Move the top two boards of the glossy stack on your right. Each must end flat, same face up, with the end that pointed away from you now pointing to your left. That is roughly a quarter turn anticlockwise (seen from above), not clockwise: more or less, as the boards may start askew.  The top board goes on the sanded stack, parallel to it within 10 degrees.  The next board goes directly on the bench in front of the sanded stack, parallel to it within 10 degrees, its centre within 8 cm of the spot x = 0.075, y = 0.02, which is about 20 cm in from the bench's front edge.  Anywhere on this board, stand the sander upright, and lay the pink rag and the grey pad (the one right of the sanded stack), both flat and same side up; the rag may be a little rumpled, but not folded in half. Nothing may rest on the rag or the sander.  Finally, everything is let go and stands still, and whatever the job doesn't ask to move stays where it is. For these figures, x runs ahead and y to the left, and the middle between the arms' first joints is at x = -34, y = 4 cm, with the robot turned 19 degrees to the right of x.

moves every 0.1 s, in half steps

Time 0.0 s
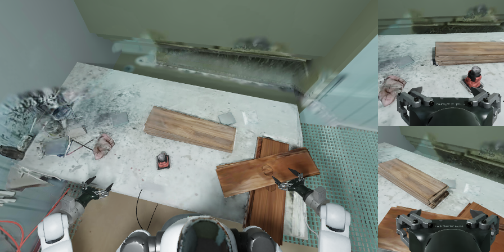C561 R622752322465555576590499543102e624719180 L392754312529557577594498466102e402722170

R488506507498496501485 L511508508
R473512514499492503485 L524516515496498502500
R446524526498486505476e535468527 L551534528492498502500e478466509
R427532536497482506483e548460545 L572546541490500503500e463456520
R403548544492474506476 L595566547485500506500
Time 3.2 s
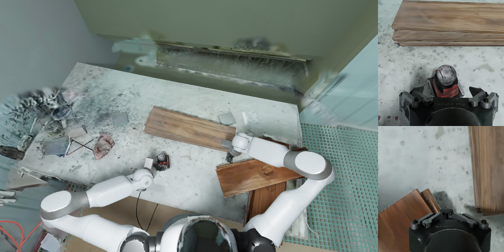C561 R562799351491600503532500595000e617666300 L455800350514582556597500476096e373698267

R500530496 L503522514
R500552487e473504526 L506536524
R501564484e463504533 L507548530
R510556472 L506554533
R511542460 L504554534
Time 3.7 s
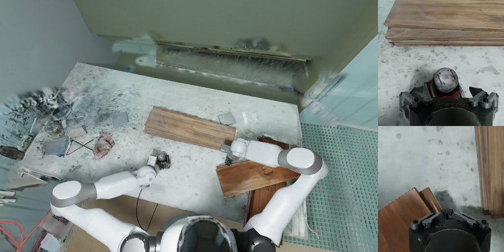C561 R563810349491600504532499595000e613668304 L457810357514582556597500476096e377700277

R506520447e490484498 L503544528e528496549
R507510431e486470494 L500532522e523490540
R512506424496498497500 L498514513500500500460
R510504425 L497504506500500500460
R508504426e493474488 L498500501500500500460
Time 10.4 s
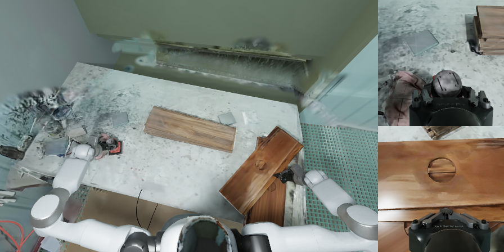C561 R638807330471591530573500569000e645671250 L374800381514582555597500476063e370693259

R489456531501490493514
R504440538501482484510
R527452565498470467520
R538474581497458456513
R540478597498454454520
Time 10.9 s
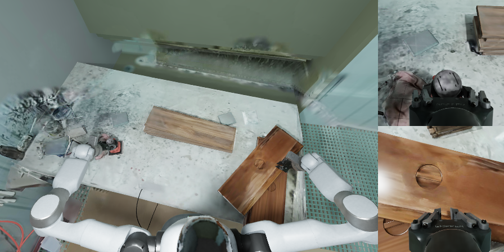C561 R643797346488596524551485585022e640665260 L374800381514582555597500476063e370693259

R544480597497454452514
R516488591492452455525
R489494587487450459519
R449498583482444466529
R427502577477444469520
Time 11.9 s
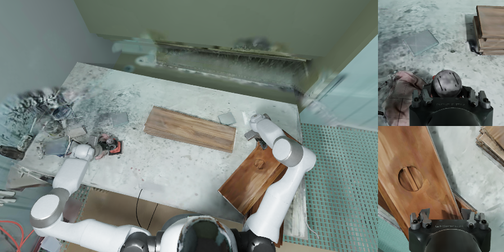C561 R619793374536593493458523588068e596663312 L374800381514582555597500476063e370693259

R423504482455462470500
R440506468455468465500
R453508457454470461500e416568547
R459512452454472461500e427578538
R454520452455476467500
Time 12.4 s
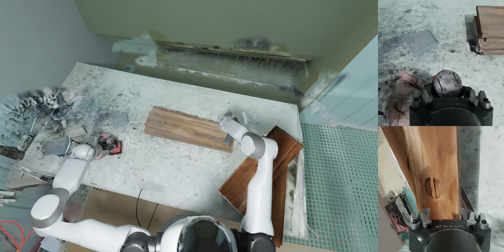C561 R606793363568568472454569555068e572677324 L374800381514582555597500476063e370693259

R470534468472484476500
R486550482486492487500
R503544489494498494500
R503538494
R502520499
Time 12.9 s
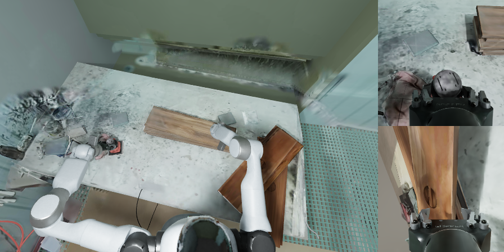C561 R604802360575559469457578545068e565689327 L374800381514582555597500476063e370693259

R502508499e510510502
Re510504502
R498504496
R499504498
R499504498
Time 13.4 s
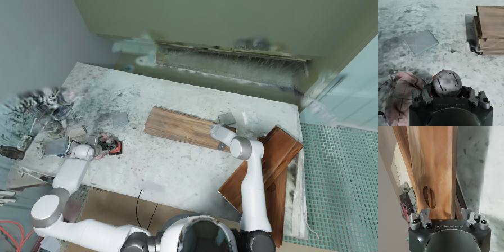C561 R604802360575559470457578545068e566690327 L374800381514582555597500476063e370693259

hold
hold
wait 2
R498500492500496500500
R499500485500492500500
R516508478498492501500
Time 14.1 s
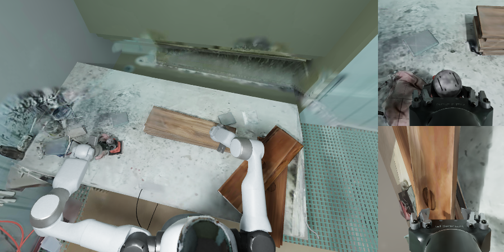C561 R604803358576559472455578544068e566688327 L374800381514582555597500476063e370693259

R533516476
R542520476
R537520480e536512499
R521512489499500498460e530510500
R504506491498502501460
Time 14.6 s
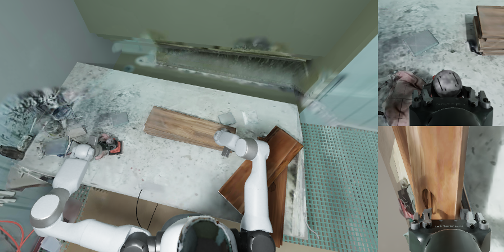C561 R611808354576559473455578543049e571689327 L374800381514582555597500476063e370693259

R496494500500500500460
R495484507500500500461
R495482507500500500462
R497480506502500499463
R499466503503500501465
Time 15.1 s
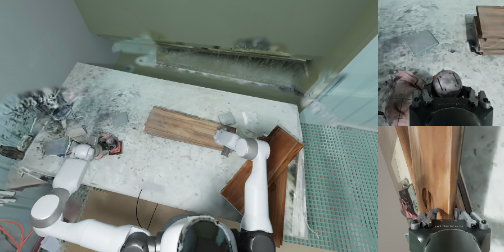C561 R610804354577558473455579542034e572687326 L374800381514582555597500476063e370693259

R503450501503500501466
R509440495501502502468
R513438491500500500471
R521434484500500500474
R526432480500500500476
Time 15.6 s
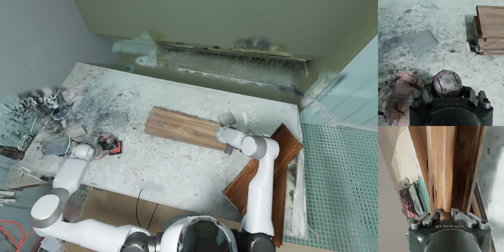C561 R612790352576559473455578543021e575674323 L374800381514582555597500476063e370693259

R524430481502502499479
R520428483501500497482
R510440493500500500484
R503452501500500500486
R508466503501500497486e490476489
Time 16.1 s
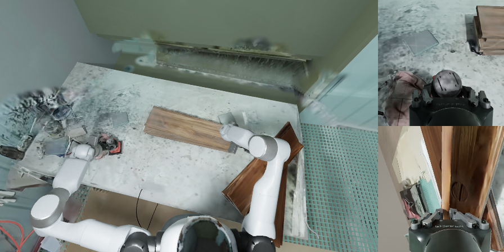C561 R614778349575560473454578543015e578663318 L374800381514582555597500476063e370693259

R508480503501500497486e488486495
R508486503
R508486503
R506486503
R506486503
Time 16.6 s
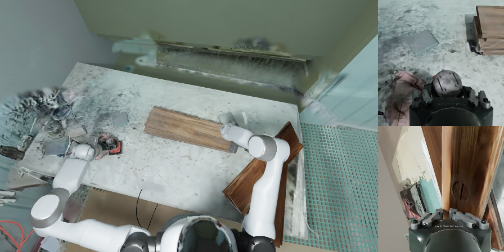C561 R615777349575560473454578543015e577662317 L374800381514582555597500476063e370693259

R505490502
R503494501
R503496501
hold
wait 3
R488494511501490502490
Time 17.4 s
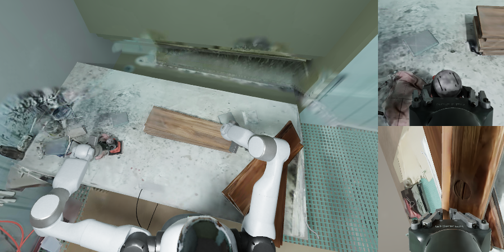C561 R615776350576559474454578542015e577661316 L374800381514582555597500476063e370693259

R474488523502480504490
R445480545506464508490
R424476558508450511490
R416478564507444512490
R420484563503444510490e520472478
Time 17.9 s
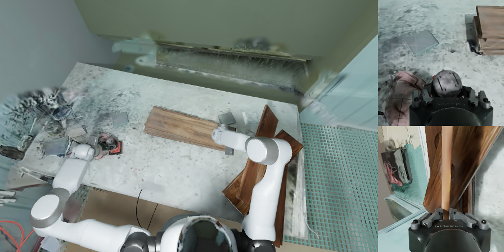C561 R601771364576564508436573524015e573652311 L374800381514582555597500476063e370693259

R420492563500444509490e536490488
R418498564499444512490
R414500564500444509490
R413496566501444506490e545512499
R405498568498444505490e556524504
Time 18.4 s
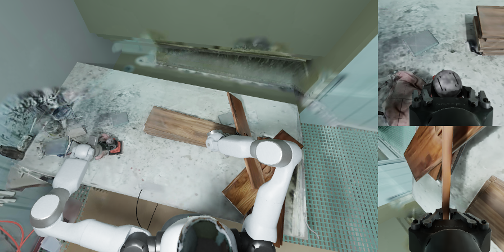C561 R580768383559567545430570487015e580651309 L374800381514582555597500476063e370693259

R399504565497446508490
R388506562497444506490
R383502562498444505490
R377502558500448504490e505522513
R373500556501452502490e496524518
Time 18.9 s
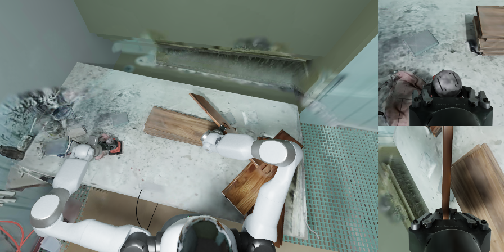C561 R551769398529569566445569453015e583655311 L374800381514582555597500476063e370693259

R369502551502454504490
R366502546503456501490
R364504538504458500490
R362506534507460501490
R365522526509462500490
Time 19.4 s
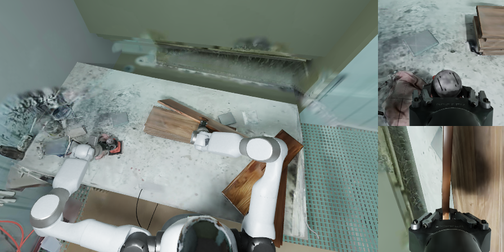C561 R518772408502566575469572438015e573661317 L374800381514582555597500476063e370693259

R369536522512464498490e458562536
R394550513511472499490e472576537
R418558507507482501490
R455552501503492501490
R478542496e510560519
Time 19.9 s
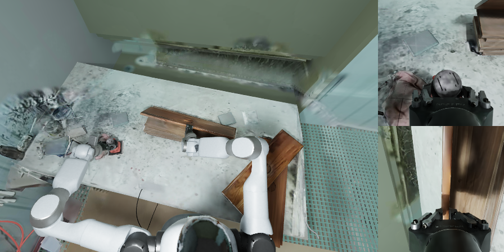C561 R498785409489561579484577438015e565675324 L374800381514582555597500476063e370693259

R490542485499500503490e525560518
R488554468494502506490
R485572454487502505490
R484592443482500505490
R486598444484500504484e511570512
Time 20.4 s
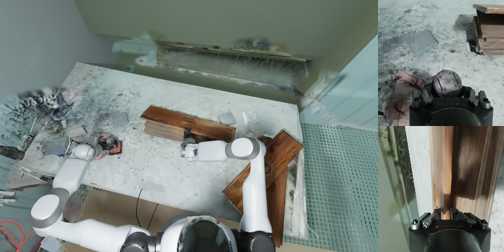C561 R495795404488560579482577439021e567686326 L374800381514582555597500476063e370693259

R491594453484500504481e513572511
R496578462485502506504
R499558473488502504500
R501534481492502502522
R501506493496502500522
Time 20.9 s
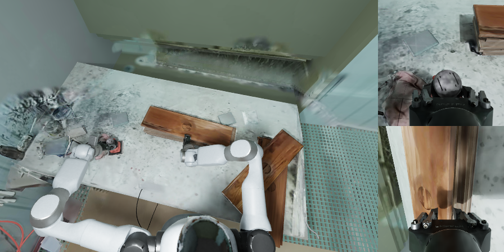C561 R495807398487565575481573434037e568695328 L374800381514582555597500476063e370693259

R494488485496502502518
R488486468495500503507e515498499
R487494462495500503500e515502499
R489500465495500503500
R492508472494500501500
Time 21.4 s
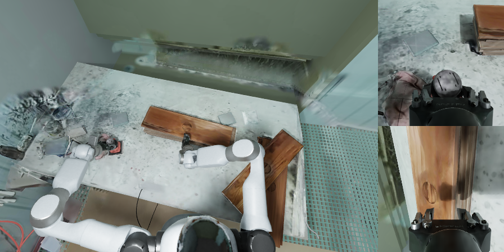C561 R493802395487564576481573435049e569694328 L374800381514582555597500476063e370693259

R496510484494500501500
R496510488494500501500
R496510488494500501500
R497512490495500503500
R496512488495500503500
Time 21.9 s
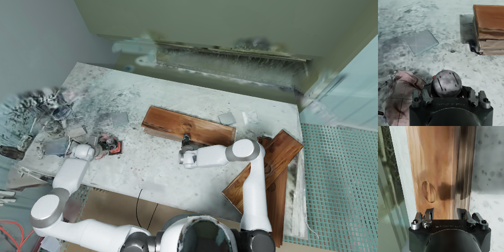C561 R492802394487565575481573434049e569693328 L374800381514582555597500476063e370693259

R500510491
R501508493
R501504497
R501504497
hold
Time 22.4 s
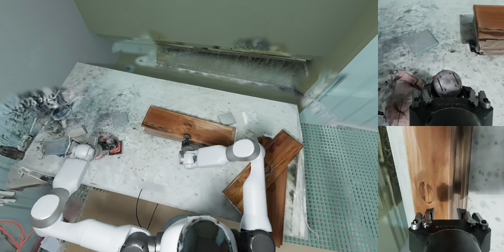C561 R492803393487566574480572433049e570693328 L374800381514582555597500476063e370693259

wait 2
R498488492
R497476486
R516462475497512499510
R539458466493524499510
R570470461487538500515
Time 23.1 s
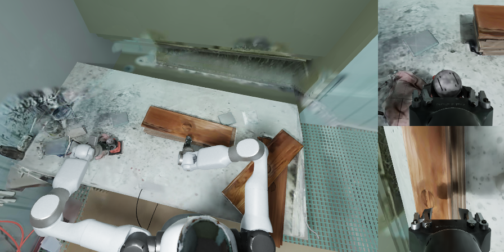C561 R499798386497570572471568433059e573691327 L374800381514582555597500476063e370693259

R603482464482552500510e520468492
R620490466482558500507e516464492
R626486474487560498500
R632494471488564499500
R630492472492564502500
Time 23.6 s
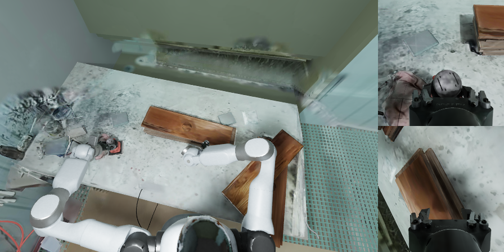C561 R532797375533580551436558449068e580685325 L374800381514582555597500476063e370693259

R634492472496566502500e527466486
R636492471499566498500e522460486
R641490475503566492500
R640492474506566490500
R638496470506566486500e505480493
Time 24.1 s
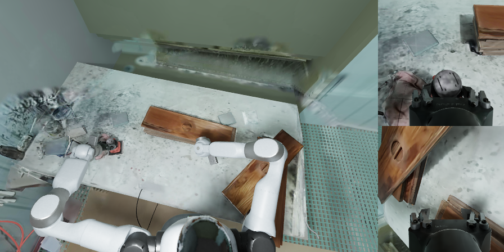C561 R567797366559578521421561495068e587681322 L374800381514582555597500476063e370693259

R636500467503566485500e494478497
R637490477504562478500
R635490476503562476500
R627502471501562477500e482514509
R623506471500558475500e456510514
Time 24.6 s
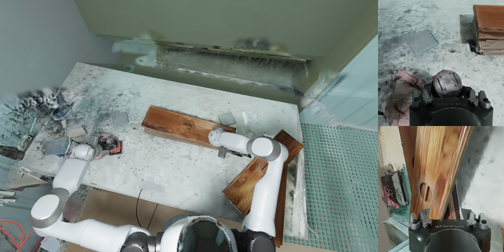C561 R600797355573566482443574536068e586682323 L374800381514582555597500476063e370693259

R595516491501540477500
R566536497502528483500
R529546496501514493500e471542513
R510538502e464524510
R502514508
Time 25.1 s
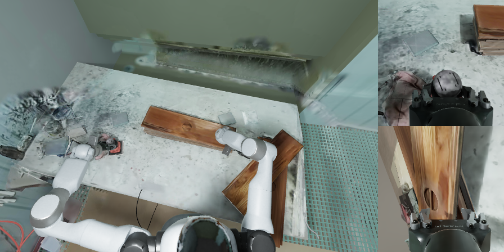C561 R611805353575559469457578545068e579690326 L374800381514582555597500476063e370693259

R503504505
R502500504
hold
hold
R497502495
R495506487
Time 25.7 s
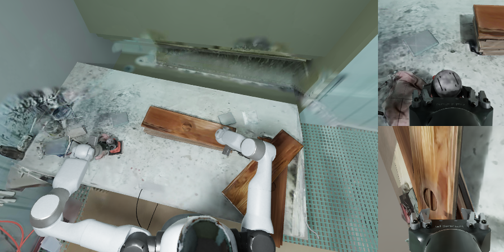C561 R612806353575559469457578545068e578691326 L374800381514582555597500476063e370693259

R511514478
R530522475e500498500
R540522477e500502500
R538518482
R520510492500500500460
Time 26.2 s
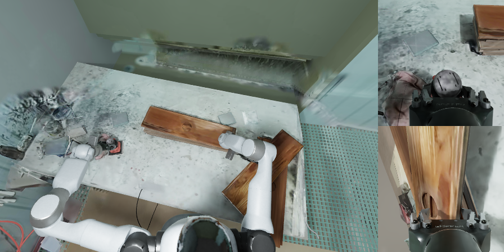C561 R618811348575559470456578545063e579691326 L374800381514582555597500476063e370693259

R508502494499502498460
R497490504499500498460
R494484510500500500460
R492482511503500501461
R494482510503500501462e488480499
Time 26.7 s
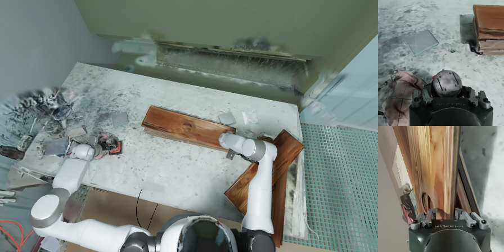C561 R618809348575558469457579544038e579689326 L374800381514582555597500476063e370693259

R498466505503500501463e491466496
R503450501502500499464
R507438496502500499466
R511438492500500500470
R519434485500500500473
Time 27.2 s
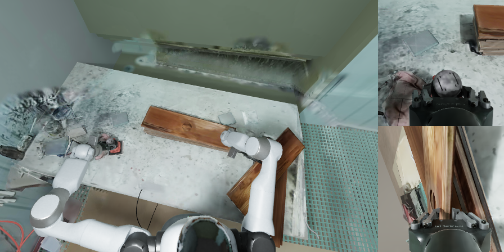C561 R619797347575559469457578545024e580678323 L374800381514582555597500476063e370693259

R526432480502500499476
R524430481502500499479
R518428483500500500481e498434471
R510440493500500500484e486446478
R505448504501500497486
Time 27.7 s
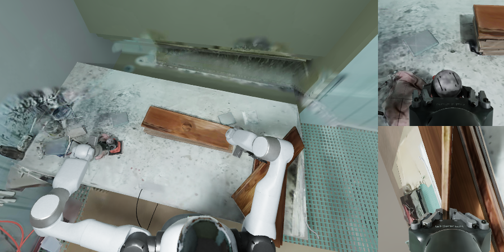C561 R622784342574560469455577545015e582665317 L374800381514582555597500476063e370693259

R509464504500500496486
R508478503502500495486
R508486503
R508486503
R507486505
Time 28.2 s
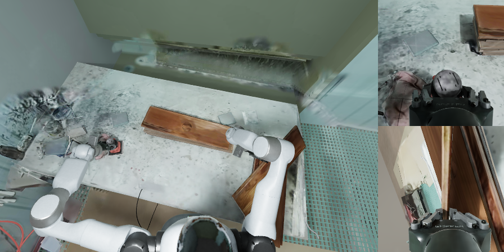C561 R622782342574560469456578545015e582663317 L374800381514582555597500476063e370693259

R507486505
R506488503
R504494503
R501496502
hold
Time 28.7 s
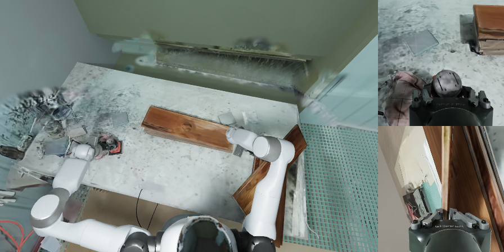C561 R623780343575559469457578545015e581661316 L374800381514582555597500476063e370693259

hold
R484492504502490504490
R466482509503480505490
R430468517505462509490
R405460521507450512490
R393462520507444512490
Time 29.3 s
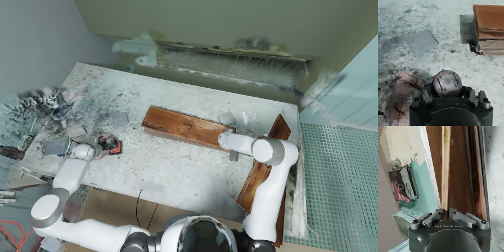C561 R608773348577564495441573534015e577650310 L374800381514582555597500476063e370693259

R397472518505444513490e507450458
R398484517501442511490e523470470
R396492517501444511490
R389498516499444507490
R388500519497442504490e509502500
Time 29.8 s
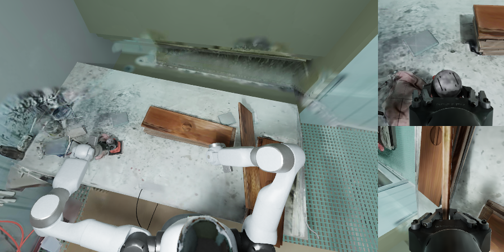C561 R582768355565568534427569500015e576642303 L374800381514582555597500475063e370693259

R382502517497440504490e521514509
R379508510497444504490
R371510500496444502490
R367506500496442502490e503522519
R363504493496442502490e516532526
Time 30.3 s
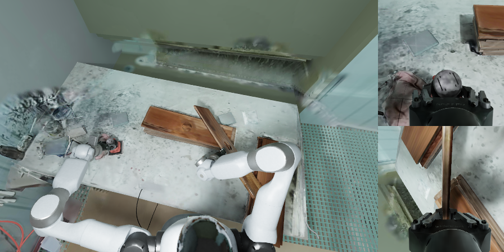C561 R551768359538568562438569462015e576645306 L374800381514582555597500475063e370693259

R362506487497446504490
R361506476497448504490
R359504473497450504490e491536530
R361506467498454501490e494552540
R361508463497458504490
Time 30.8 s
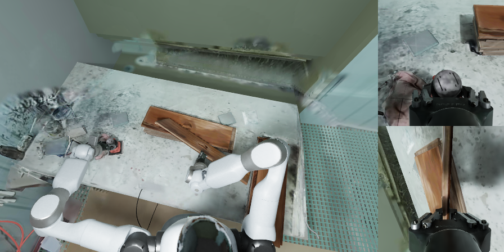C561 R517769354508569572460568439015e573654313 L374800381514582555597500476063e370693259

R364520461497460504490
R369528463499462503490e458562540
R385552461500468500490e455592551
R393570459499472503490
R424586468498480501490
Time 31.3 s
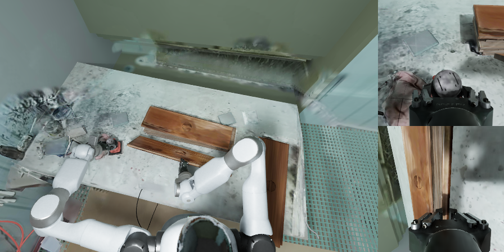C561 R488781345486568572481570431015e561673322 L374800381514582555597500476063e370693259

R452596478496490502490
R478600489
R492596493
R498574492497500504490
R495558487
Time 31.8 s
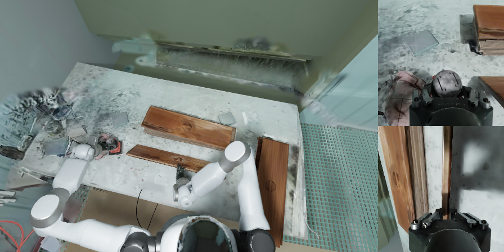C561 R484803343483568571483569430015e561700328 L374800381514582555597500476063e370693259

R490546473497496506490
R488546461494494510490
R490558447489492513490
R492574434485490510490
R499586433482490509484
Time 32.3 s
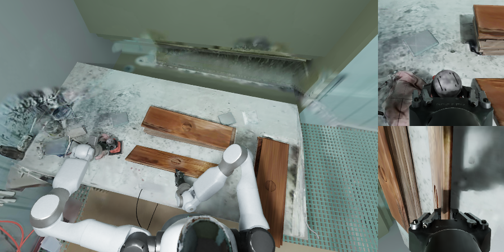C561 R480812336470566569481567428021e562711328 L374800381514582555597500476063e370693259

R500590439483492511481
R503584451485494510479
R506578460486494507476e524558490
R508562473488496504504e528546492
R510548481490498503500
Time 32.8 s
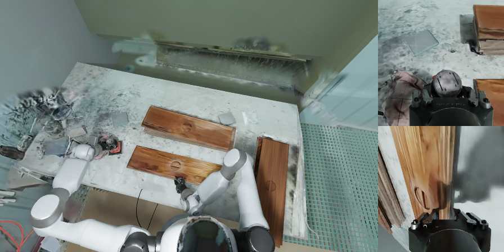C561 R479827329460567562481561423028e564721326 L374800381514582555597500476063e370693259

R509522486493500504520
R508504489494500501519
R500494470495500498515
R492488459496500500506
R485490454494498501500
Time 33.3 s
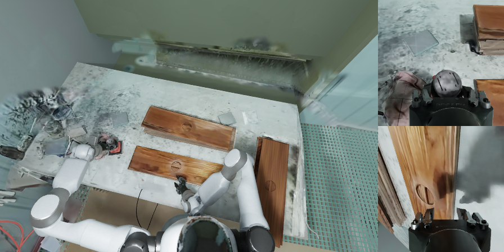C561 R479825326460566563480561423049e565722326 L374800381514582555597500476063e370693259

R489496458493498499500
R492502472494500501500e504516495
R495506478494500501500e507516496
R501510484495500498500
R501508486
